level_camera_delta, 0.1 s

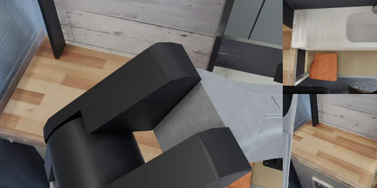R 208 553 206, 5 89 46, 96 8 -26, 74. Camera 610, 0 85 52, 100 0 0

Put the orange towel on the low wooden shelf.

done
